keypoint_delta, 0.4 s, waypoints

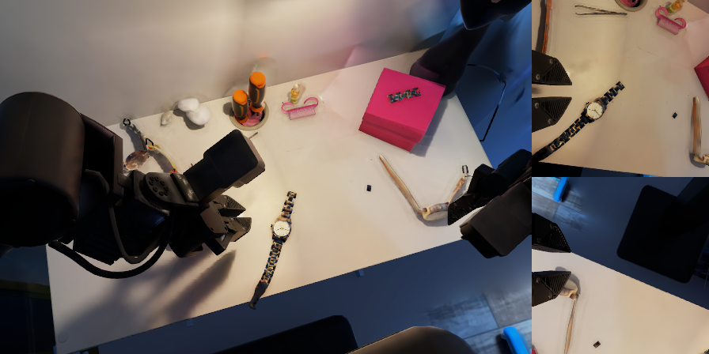R 295 609 144, -8 99 -6, -61 0 79, 22. L -41 614 155, 38 90 21, 51 -1 -86, 13. Camera 698, 0 94 34, 100 0 0

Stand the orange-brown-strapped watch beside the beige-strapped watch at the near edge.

R500500500498499504503500497 L463508502478513480466512496
